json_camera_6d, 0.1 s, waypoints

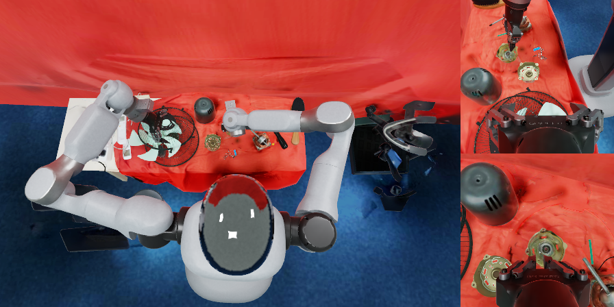R 0 -119 1318, -5 2 100, 98 -16 6, 14. L -242 -89 1159, 47 33 82, -14 94 -30, 100. Camera 1287, 0 -30 -95
{"right": {"position": [0.000, -0.119, 1.318], "rotation": [-0.164, -0.986, 0.007, 0.985, -0.163, 0.056], "gripper": 0.014}, "left": {"position": [-0.242, -0.089, 1.159], "rotation": [0.872, -0.023, -0.489, -0.142, 0.945, -0.296], "gripper": 0.100}}

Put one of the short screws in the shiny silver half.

{"right": {"position": [-0.002, -0.112, 1.312], "rotation": [-0.166, -0.986, 0.002, 0.985, -0.165, 0.058], "gripper": 0.014}, "left": {"position": [-0.242, -0.089, 1.159], "rotation": [0.872, -0.021, -0.489, -0.145, 0.943, -0.299], "gripper": 0.100}}
